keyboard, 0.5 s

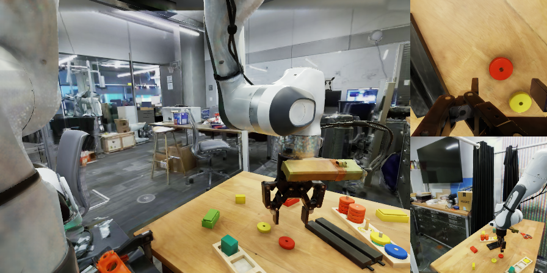R 195 300 440, -1 100 1, -100 -1 -1, 62. Camera 366, -1 20 98, 100 3 0

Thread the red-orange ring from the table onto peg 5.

> f8
